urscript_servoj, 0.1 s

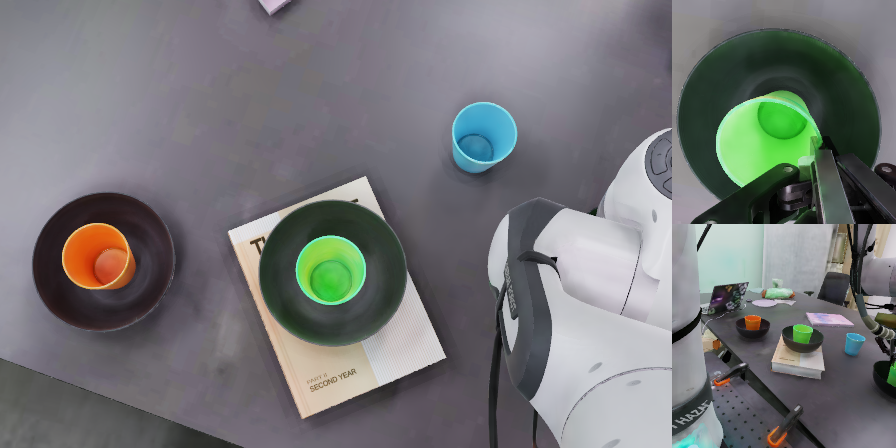R joints -14 29 -2 -116 -13 147 -8, 583 -178 93, 1 -14 -99, -6 99 -14, 3. Camera 335 88 1061, 21 5 -98, 25 -97 0
servoj([-0.2389, 0.5123, -0.0318, -2.0197, -0.2296, 2.5641, -0.1435])
rq_move(246)

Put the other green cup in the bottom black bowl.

servoj([-0.2274, 0.5150, -0.0402, -2.0187, -0.2362, 2.5673, -0.1335])
rq_move(254)
